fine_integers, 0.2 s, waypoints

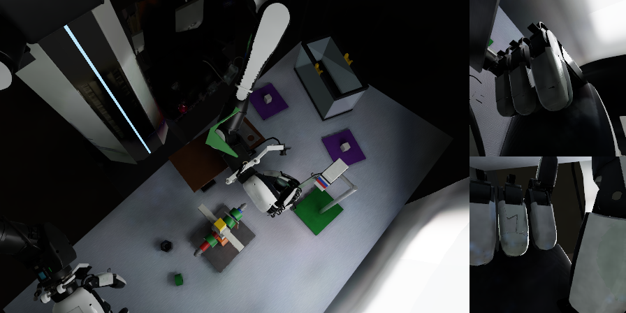R 410 -292 74, 35 69 -63, -89 45 0, 43, tips 39 102 69, 40 34 75, 23 74 8, 39 72 -5, 53 72 -17. L 495 205 96, 39 54 -75, 87 -48 11, 1, tips 32 -86 67, 31 -58 69, 19 -74 9, 32 -73 -5, 47 -73 -20. Camera 541 -50 857, -27 23 -93, 65 76 0
41049,-29179,7403,-12208,19785,5782,4348,3893,10176,6867,3978,3398,7471,2340,7380,824,3864,7181,-490,5280,7242,-1674,49485,20492,9572,-23052,-14279,-9514,96,3181,-8599,6675,3059,-5765,6905,1945,-7380,882,3202,-7283,-477,4733,-7271,-1992

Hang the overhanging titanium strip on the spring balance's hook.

41057,-29162,7406,-12227,19787,5790,4777,3898,10128,6861,3978,3407,7469,2339,7380,824,3864,7181,-490,5280,7242,-1674,49811,20443,9103,-23110,-14209,-9495,0,3181,-8614,6680,3059,-5760,6907,1943,-7380,880,3205,-7283,-474,4733,-7271,-1992
